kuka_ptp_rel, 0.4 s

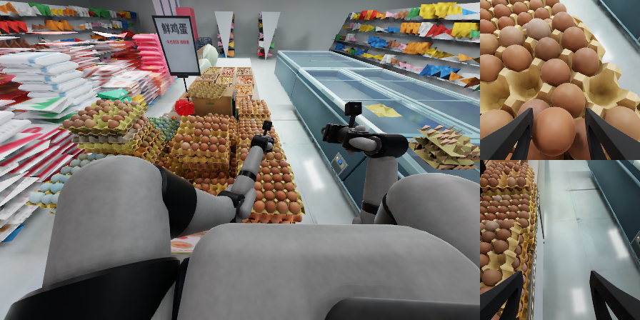R joints 7 21 27 -145 36 71 6, 546 -319 421, 91 -7 -41, -8 -100 0, 60. L joints -7 -23 -17 -80 -15 43 -1, 677 -82 254, 77 -29 -56, -35 -94 0, 46. Torso joints 700. Base. Camera 62 62 738, 70 0 -72, 1 -100 1

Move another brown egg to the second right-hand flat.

R: GRIP(59.7)
L: PTP_REL {A1 0.03, A2 -0.02, A3 0.02, A4 0.24, A5 -0.06, A6 0.00, A7 0.09}
L: GRIP(44.9)
